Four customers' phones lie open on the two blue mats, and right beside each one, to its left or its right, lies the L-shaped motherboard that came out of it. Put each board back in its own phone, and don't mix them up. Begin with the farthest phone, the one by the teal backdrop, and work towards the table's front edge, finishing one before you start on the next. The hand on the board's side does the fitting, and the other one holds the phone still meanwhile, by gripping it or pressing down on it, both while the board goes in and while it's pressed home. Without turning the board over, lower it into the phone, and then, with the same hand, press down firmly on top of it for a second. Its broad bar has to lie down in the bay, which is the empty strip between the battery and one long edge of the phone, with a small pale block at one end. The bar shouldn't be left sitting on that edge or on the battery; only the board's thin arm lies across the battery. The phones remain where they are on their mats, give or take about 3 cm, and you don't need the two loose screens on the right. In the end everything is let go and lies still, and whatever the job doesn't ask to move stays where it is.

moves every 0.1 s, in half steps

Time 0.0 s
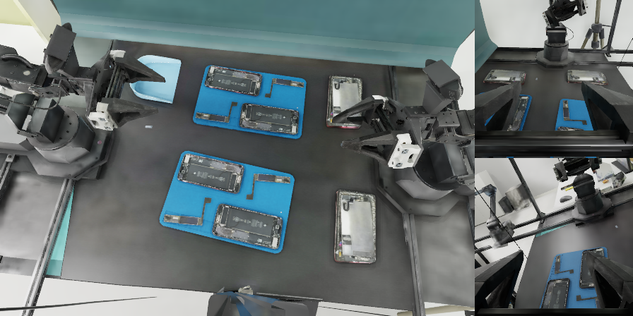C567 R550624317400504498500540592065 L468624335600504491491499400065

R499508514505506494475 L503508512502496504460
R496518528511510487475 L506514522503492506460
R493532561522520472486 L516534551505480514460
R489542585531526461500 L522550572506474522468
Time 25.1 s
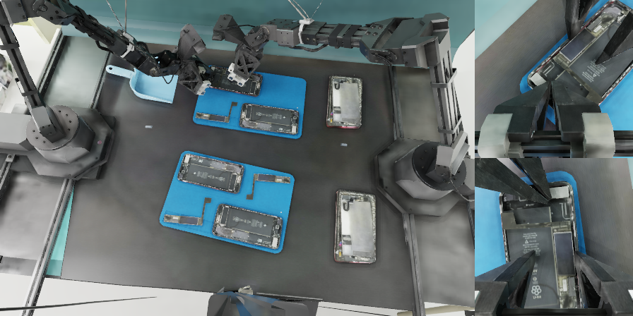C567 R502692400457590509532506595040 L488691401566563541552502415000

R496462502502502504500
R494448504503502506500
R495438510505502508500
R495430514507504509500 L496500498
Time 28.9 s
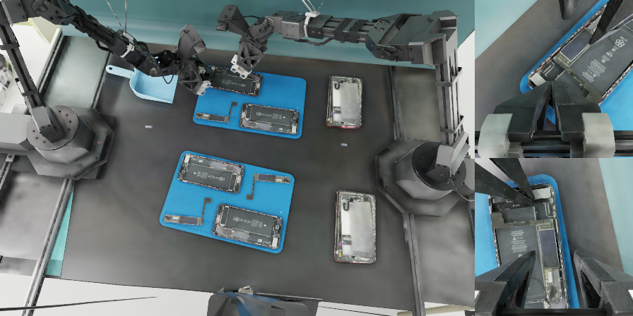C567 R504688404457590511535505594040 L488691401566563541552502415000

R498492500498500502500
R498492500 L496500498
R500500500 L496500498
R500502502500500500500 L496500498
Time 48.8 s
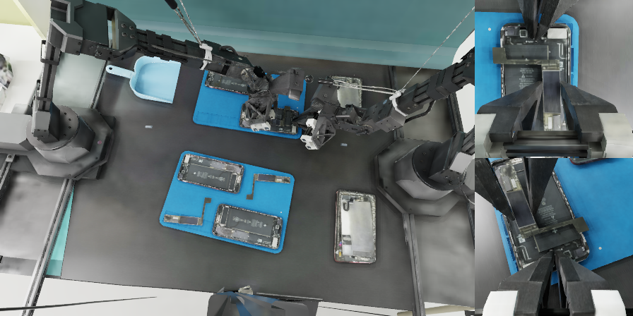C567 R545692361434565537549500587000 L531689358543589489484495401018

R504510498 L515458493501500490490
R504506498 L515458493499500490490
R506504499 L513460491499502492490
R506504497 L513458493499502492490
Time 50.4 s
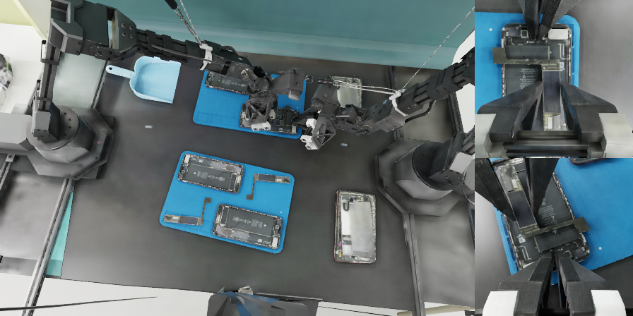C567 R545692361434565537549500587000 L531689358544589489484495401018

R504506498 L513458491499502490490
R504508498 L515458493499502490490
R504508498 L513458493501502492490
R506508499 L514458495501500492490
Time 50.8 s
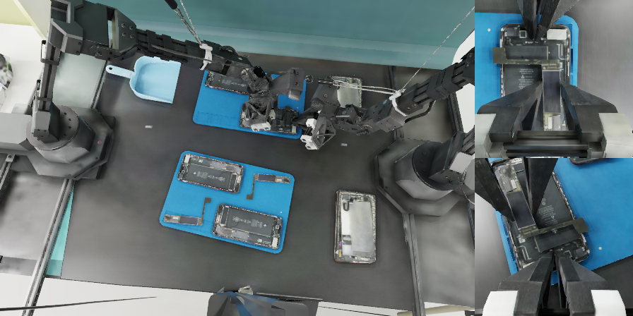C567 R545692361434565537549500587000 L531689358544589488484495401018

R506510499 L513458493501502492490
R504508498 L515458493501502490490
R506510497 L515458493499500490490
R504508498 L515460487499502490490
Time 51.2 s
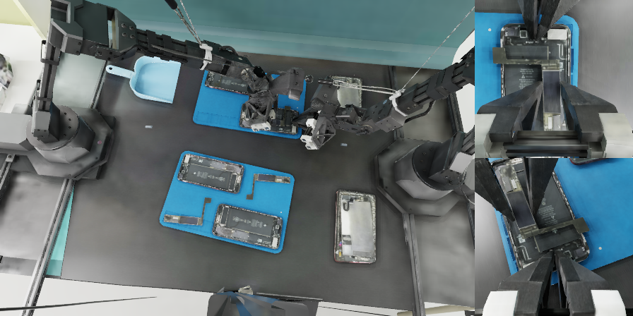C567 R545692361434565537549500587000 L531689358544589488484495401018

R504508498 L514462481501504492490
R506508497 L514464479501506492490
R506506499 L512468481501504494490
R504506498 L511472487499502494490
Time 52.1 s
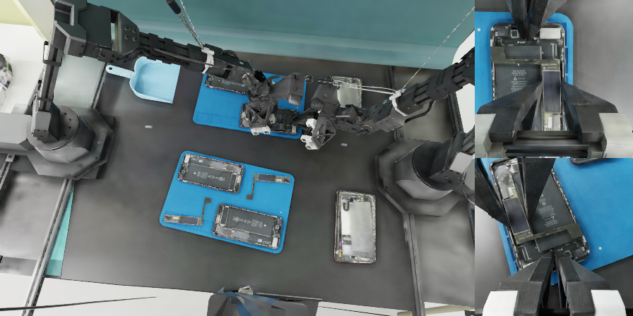C567 R545692361434565537549500587000 L531691356542590488483495402019

R504506498 L504490498
R504508498 L502488498
R504508500 L502484498
R504510498 L500484496
R504510498 L500482498
R504508498 L500482498
R506504499 L506462497501500494514
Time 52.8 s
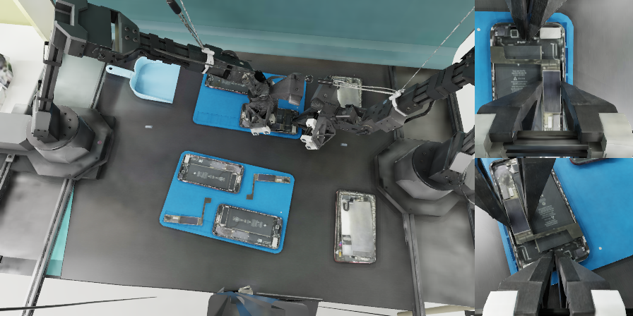C567 R545692361434565537549500587000 L531691356542590488483495402019

R504504498 L510440499501500490500
R504504498 L510438499503504490521
R504504498 L510440503505506488512
R504506498 L510452501509516487506
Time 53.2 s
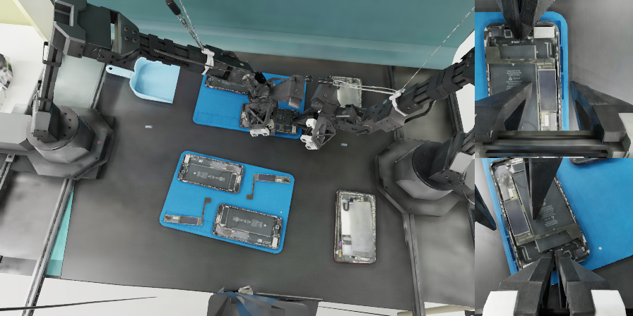C567 R545692361434565537549500587000 L531691355541590488479496402040

R504508498 L508462499511522489500
R506508499 L508462497509518491500
R506510499 L506470496505512494500
R504510498 L505478494503512494500
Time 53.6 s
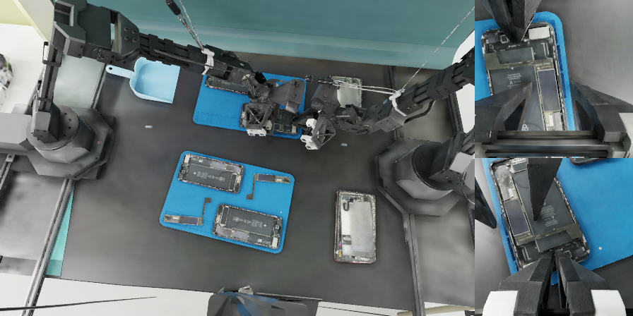C567 R545692361434565537549500587000 L531691355541590488469501405041

R506508499 L505486494503512494500
R504506498 L503490494504510496500
R506506497 L503492494504510496500
R504506498 L501492494504508498500
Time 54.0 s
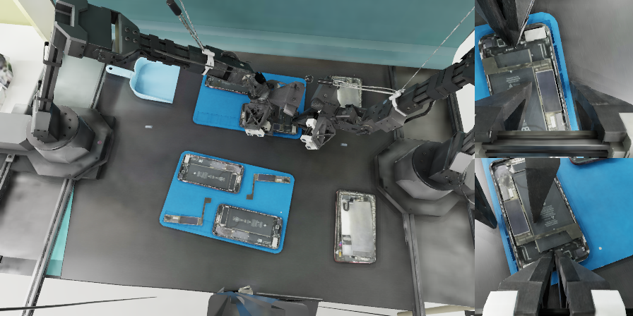C567 R545692361434565537549500587000 L531692355541590487463504407041

R504504498 L501490494
R504506498 L501486494
R504508498 L501482492500502498478
R504506500 L501480494500502498478
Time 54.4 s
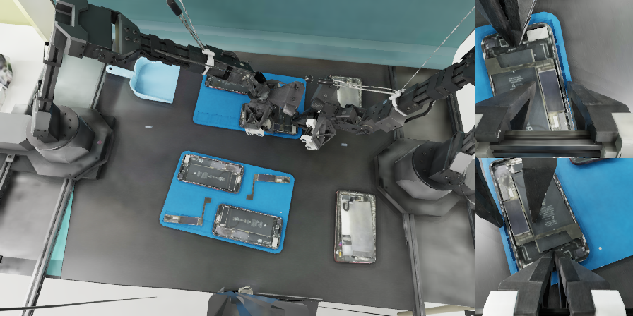C567 R545692361434565537549500587000 L531692355541590488463505407029

R506508499 L501480490498502498486
R506508499 L501482494500502498494
R504510498 L502482496500502498495
R506510497 L504482496500502498495
R504508498 L504480496500502498495
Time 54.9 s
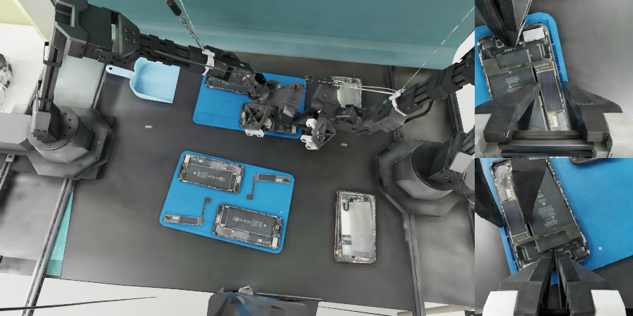C567 R545692361434565537549500587000 L531692355541590487462504407024

R504506498 L503474494500502498514
R506506499 L504474496
R506506499 L504474498
R506504499 L506472501499500494492
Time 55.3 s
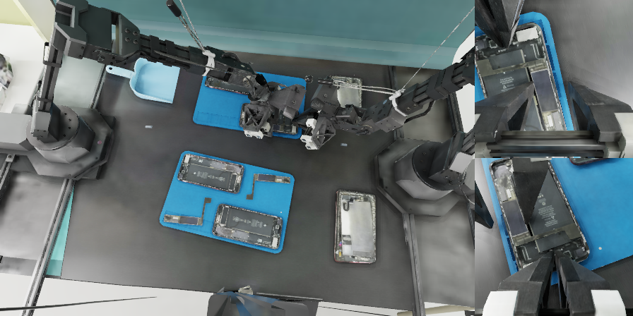C567 R545692361434565537549500587000 L530692353539591487461503408035

R504504498 L506472501499498494491
R504506498 L504474502500498496494
R504506498 L506472497
R504508498 L504474498
R504510498 L504474498
R506512499 L504474498
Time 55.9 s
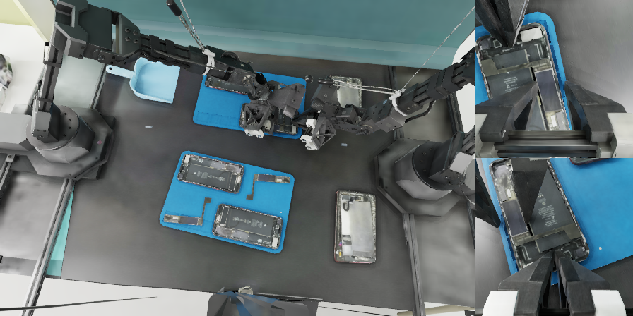C567 R545692361434565537549500587000 L531692354540591487462504408028

R504508500 L504474498
R506506499 L504474498
R504504498 L506474497
R506504497 L500500500500500500500
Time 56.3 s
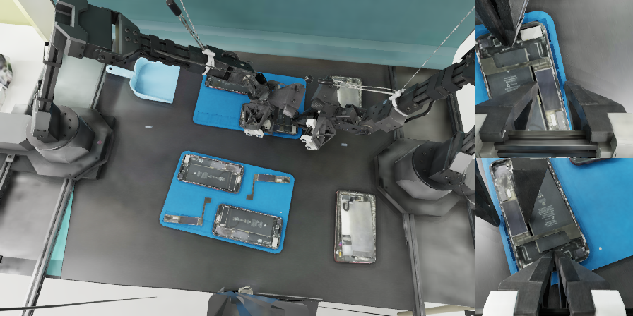C567 R545692361434565537549500587000 L530692354540591487462503408028

R506506497 L500500500
R504508498
R504508498
R504510498
R504510500
R504510500
R506508499
R504504498
R506504497
R506504499
R504506500
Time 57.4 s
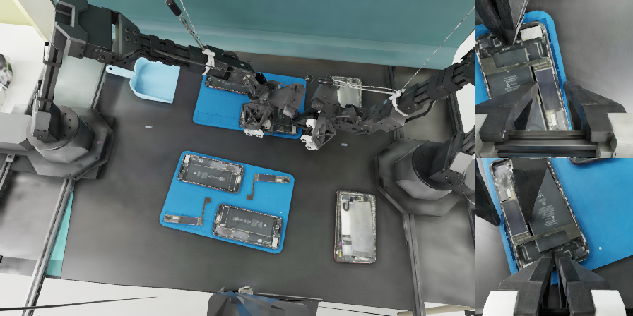C567 R545692361434565537549500587000 L530692354540591487462504408028

R504506500 L504486500
R504508500 L506476501500500496500
R504510498 L508466505490476495500
R504510500 L511454511480450496500
R504508500 L509456511484460495472
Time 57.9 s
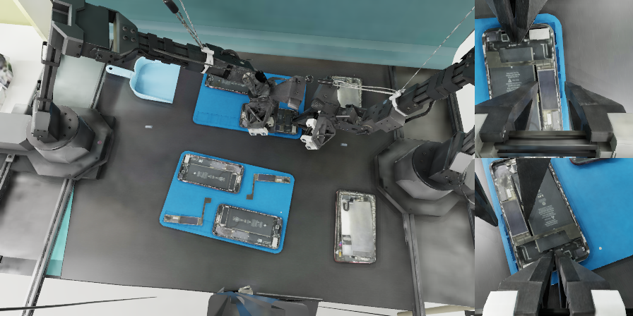C567 R545692361434565537549500587000 L531689354541590487477496403021

R506506497 L505470508494482497473
R504506500 L503480508498496496486
R504506498 L503482508
R504504498 L503484508
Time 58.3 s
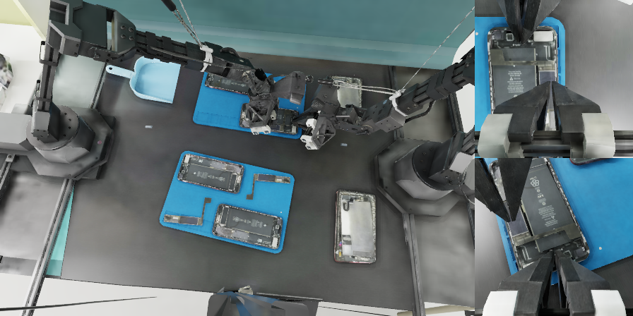C567 R545692361434565537549500587000 L531688354542590487482494402000

R504504498 L503482508
R504506500 L499500506500498500500
R506508499 L495516506500498504500
R504508500 L490528505501498506500
R506510497 L482544504499500510500
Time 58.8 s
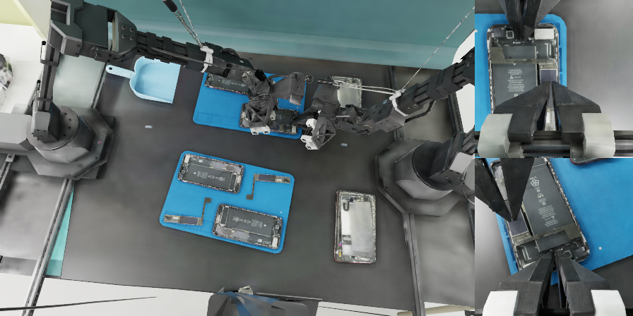C567 R545692361434565537549500587000 L531690355541590487482494402000

R504510498 L472558500497500512500
R506510499 L466562499497498512500
R504508498 L468556501499498512500
R506506497 L470552499499500512500
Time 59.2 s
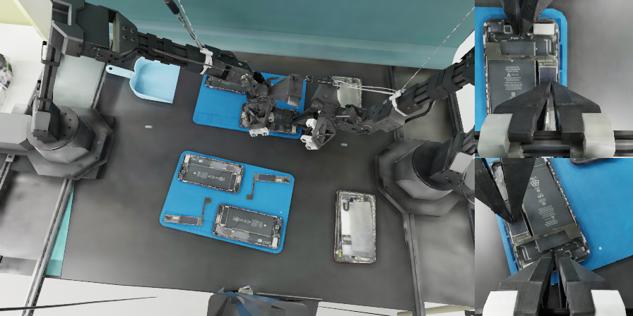C567 R545692361434565537549500587000 L530691355542590487483494402000

R506506499 L472550500499502512500
R504504500 L472550500499502514500
R504506498 L470552501499502514500
R506508499 L472550500499502514500
R504506500 L472550500499500514500
R504508498 L472552500499502514500
R504510498 L472548500499502514500
R504510500 L472552500499502514500
R504508498 L472550500499502514500
R504506498 L472550500499502514500
R504504498 L472550500499502514500
R504504498 L472550500499500514500
R506506499 L472550500499502514500
R506506499 L472550500499502514500
R504506498 L472550500499502514500
R506508499 L472552500499502514500
R506508499 L472550500499500514500
R506510499 L472552500499502514500
R506500499 L472536500497502514500
R506488499496500496500 L472520500497504512500
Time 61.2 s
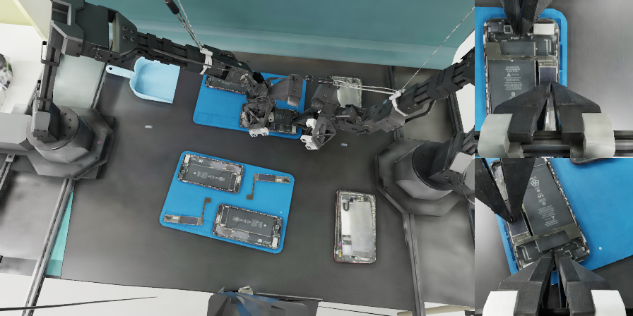C567 R546692361434566537548500587000 L530691354542590487483493402000

R501468494497496494500 L472496500497506512500
R497450494497494492500 L474470500497506510500
R480436474495488490536 L465444493502504502500
R462430453493482491536 L461418487507500489500
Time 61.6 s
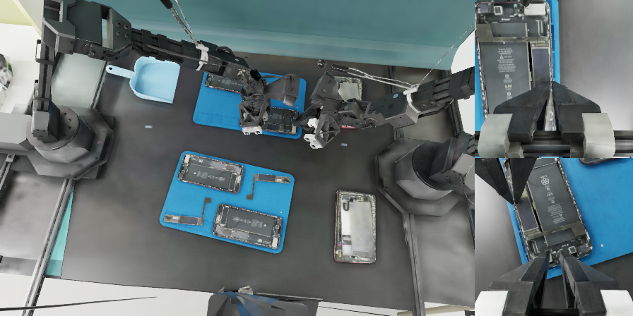C567 R545686357437572530544500590020 L524688354536592485480492402000

R448438428491476489526 L429418466510496481500
R441448417491474487507 L399432442512496479500
R440466411491476487500 L375462422512498477500
R438478409489478487500 L364482417510500477500
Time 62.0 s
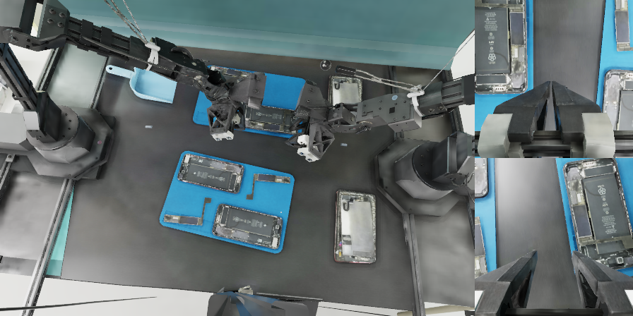C567 R538680344441579518531502595036 L509678346546588492483499401000

R438490411491478487500 L361504422504502478500
R438502411493478485500 L361512424500504476500
R441510415496480482500 L363522429496506476500
R441512419499482484500 L367526429492508477500
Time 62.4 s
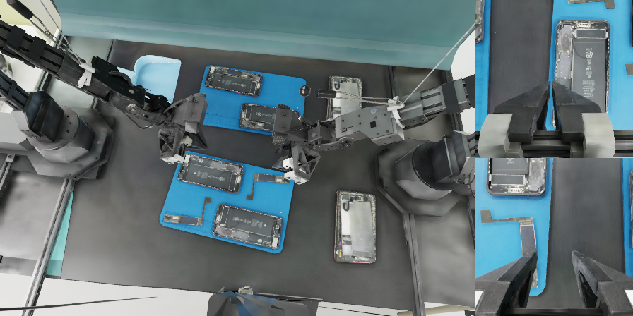C567 R528683326449586505517504599036 L482678331560579490481502402000

R455512442503484486500 L401530448492508481500
R467510463505486488500 L437530471499506484500
R477502484503494494500 L465526487497506490500
R482498496 L481522494498508496500
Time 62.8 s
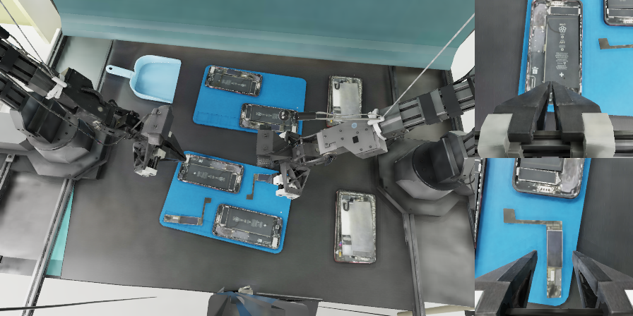C567 R525687319457590503509501600036 L472681325568572486480500402000

R484496501 L490522495502510500500
R486492501 L494520499504508502500
R486488501 L494520504
R486486501 L493518507
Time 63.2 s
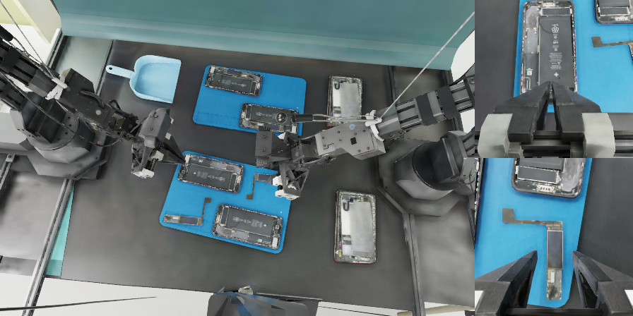C567 R525688319457590504509500600036 L472681324569571484476501403000

R486486501 L495518506
R486486501 L494518504
R490490501 L492518505
R492490501 L492518505
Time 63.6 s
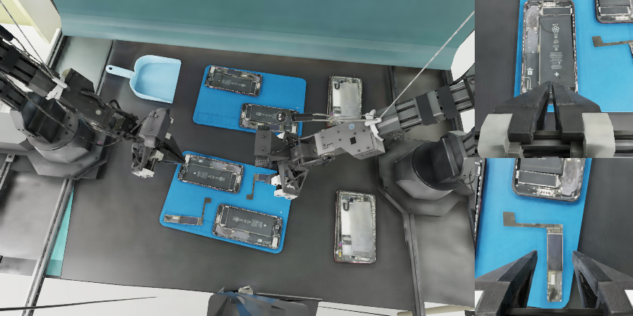C567 R524687319456590504509501600036 L472681324569571484476501403000

R492492501 L494518504
R494492501 L494518504
R494492501 L494518504
R494492501 L494518504
R494492503 L494518504
R494492501 L494512504
R494494501 L494512504
R494494501 L496510502
R494492501 L496510502
R496494500 L496510504
R496494500 L496510502
R496494500 L496510502
R496494500 L496510502
R496494500 L496510502
R496494500 L496510502
R494492501 L496510502
R496494500 L496510502
R496494500 L496510502
R498498502 L494514504
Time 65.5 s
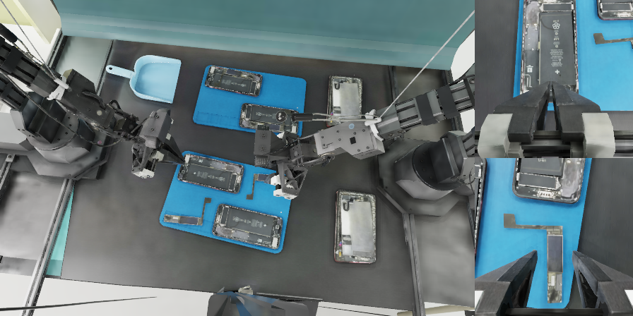C567 R524687319456590504510501600036 L471682324568572484476501403000

R498506500500500500500 L495520506
R500516502500500496500 L495524508500498502500
R504522502 L495528508
R504520502 L496524504
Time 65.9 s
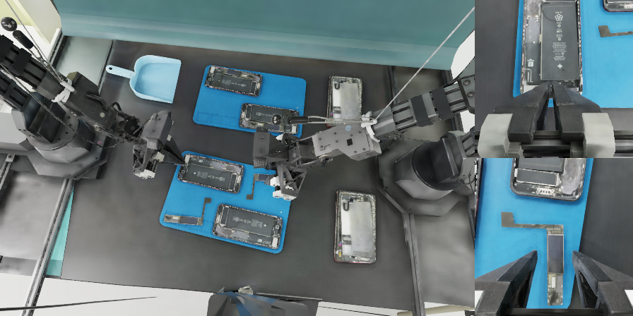C567 R524689319457590503510501600036 L471686325567572484477501403000

R502518502502500498500 L496522502
R506522503502500496500 L498522502
R506518501 L498520502
R504514502 L498514502
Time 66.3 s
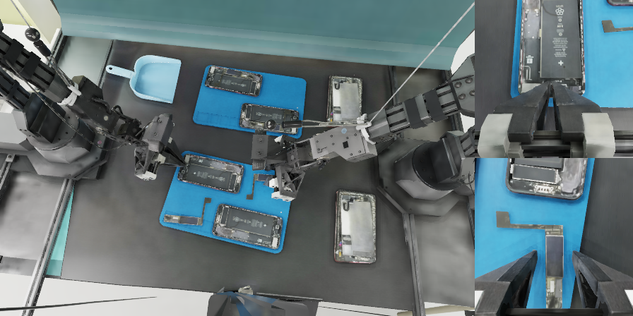C567 R524692319458591504510500600036 L471689325567572484477500403000

R504512500 L496514502
R504512500 L496512500
R506512501 L496512500
R506512499 L498512500
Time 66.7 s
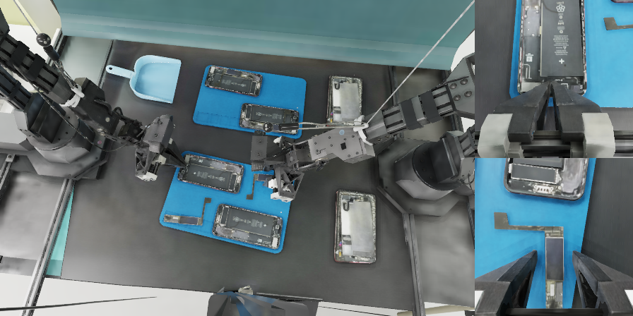C567 R523693319458591504510500600036 L471691325567572485477500403000

R506510499 L498508500
R508512499 L496508500
R508510501 L496510500
R508510499 L496512500
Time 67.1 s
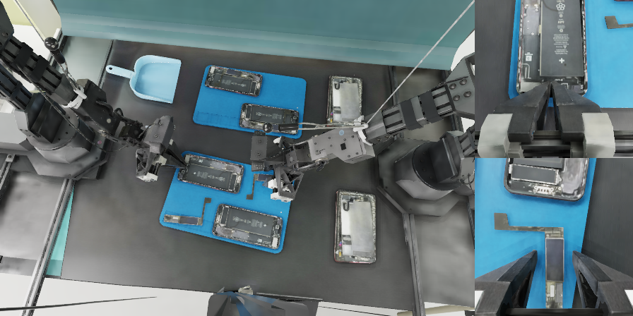C567 R523693319457590504510500600036 L471692325568572485477500403000

R510512501 L496512500
R508510499 L494514501
R508510499 L494512501
R508508501 L494508501
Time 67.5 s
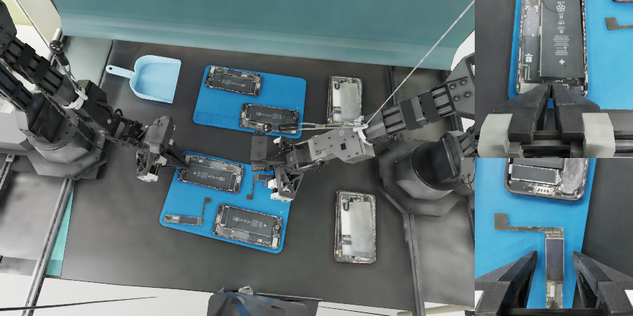C567 R523693319457590504510500600036 L471692325568571484477500403000

R508508499 L494506501
R508508501 L494506501
R508508499 L494506501
R508506501 L494506501
R506502499500500498473 L494508501
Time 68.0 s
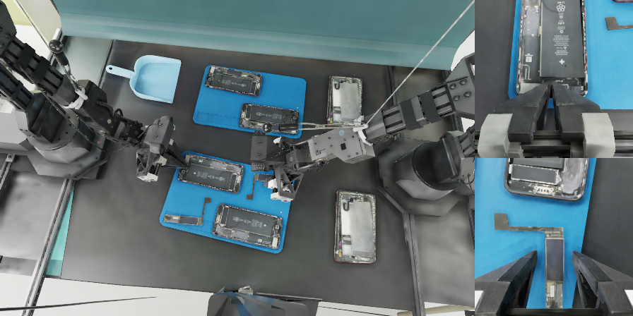C567 R523693319457590504510500600030 L471692325568571484477500403000

R506498499500500500473 L494508501
R506498501500500500484 L494510501
R506500503500500498491 L494512501
R506490503500500498491 L494512501
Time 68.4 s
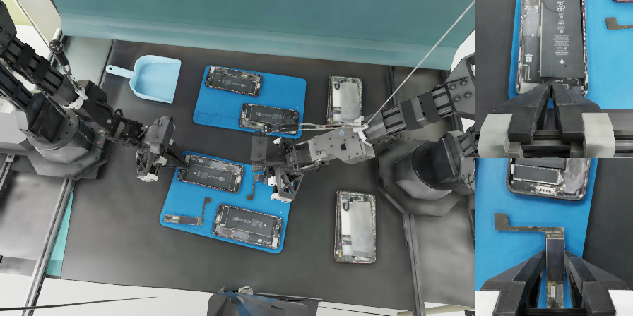C567 R523693319457590504510500600018 L471692325568571484477500403000

R506478503500500498491 L494508501
R497460506502502500490 L494506501
R483442508502504504490 L494504501
R447434515502506504490 L494506501
